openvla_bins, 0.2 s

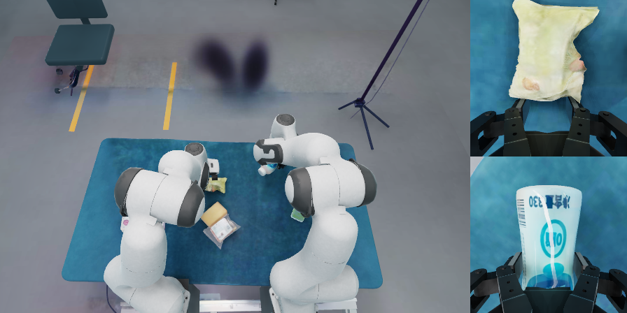R 184 26 1342, -1 50 86, 67 65 -37, 59. L -157 135 1349, -1 50 87, 10 86 -50, 45. Camera 1265, 1 -50 -87

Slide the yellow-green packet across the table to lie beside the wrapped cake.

150 133 126 128 128 128 59 150 122 132 127 139 147 136
